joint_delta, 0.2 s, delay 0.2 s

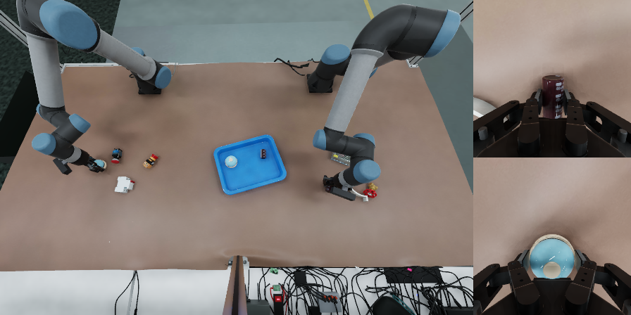R joints -214 -63 111 -138 -90 9, 539 -722 19, 0 0 -100, -67 -74 0, 62. L joints -196 -56 97 -131 -90 6, 645 486 22, -1 0 -100, -37 -93 0, 28. Camera 828 35 938, -34 -2 -94, -1 100 -2

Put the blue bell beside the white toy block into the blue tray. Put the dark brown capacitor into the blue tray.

R501493497508496501460 L500494497508500500472
